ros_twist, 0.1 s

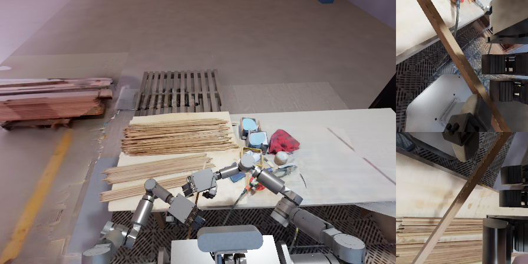R 402 66 197, 3 8 -100, -26 -96 -9, 43, tips -60 -65 138, -69 -115 136, -44 -132 134, -5 -90 65. L 253 91 179, -6 -21 -98, -26 -94 22, 7, tips -57 97 113, -56 112 111, -27 121 112, -11 105 33. Camera -105 78 1239, 67 -3 -74, -5 -100 -1

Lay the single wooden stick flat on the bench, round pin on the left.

right_twist: {linear: {x: -0.044, y: 0.024, z: -0.051}, angular: {x: 0.00, y: 0.00, z: 0.00}}
right_gripper: {position: 0.045}
right_thumb: {thumb_x: 0.000, thumb_y: 0.000, thumb_z: 0.000}
right_index: {index_x: 0.000, index_y: 0.000, index_z: 0.000}
right_middle: {middle_x: 0.000, middle_y: 0.000, middle_z: 0.000}
right_ring: {ring_x: 0.000, ring_y: 0.000, ring_z: 0.000}
left_twist: {linear: {x: 0.000, y: 0.000, z: 0.000}, angular: {x: 0.00, y: 0.00, z: 0.00}}
left_gripper: {position: 0.005}
left_thumb: {thumb_x: 0.000, thumb_y: 0.000, thumb_z: 0.000}
left_index: {index_x: 0.000, index_y: 0.000, index_z: 0.000}
left_middle: {middle_x: 0.000, middle_y: 0.000, middle_z: 0.000}
left_ring: {ring_x: 0.000, ring_y: 0.000, ring_z: 0.000}
